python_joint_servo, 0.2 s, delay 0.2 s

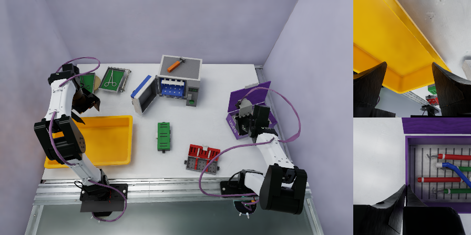R joints -10 64 31 -15 -19 -20, 280 -309 73, 67 21 -71, 30 -95 1, 4. L joints 14 100 89 -72 -8 -39, 314 381 145, 8 16 -98, 80 -60 -3, 82. Camera -168 7 956, 49 -2 -87, -3 -100 1
right.servo_j([-0.179, 1.111, 0.540, -0.264, -0.328, -0.354])
right.gripper.move(0.004)
left.servo_j([0.241, 1.744, 1.561, -1.258, -0.134, -0.684])
left.gripper.move(0.082)

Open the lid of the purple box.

right.servo_j([-0.168, 1.105, 0.533, -0.253, -0.317, -0.343])
right.gripper.move(0.000)
left.servo_j([0.247, 1.746, 1.561, -1.258, -0.133, -0.690])
left.gripper.move(0.083)
